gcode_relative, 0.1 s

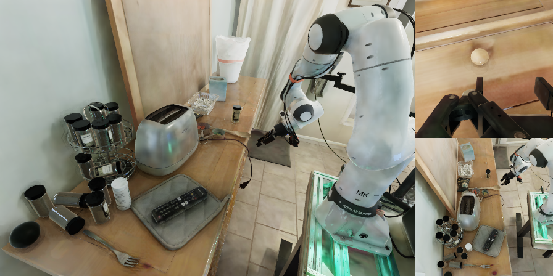R 370 -345 186, 66 25 -70, -11 96 24, 65. Camera 236 610 795, 36 -76 -54, -89 -45 5

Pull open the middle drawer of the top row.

G91 G1 X0.7 Y0.0 Z-3.0 A-0.4 B0.0 C0.0 S64.4
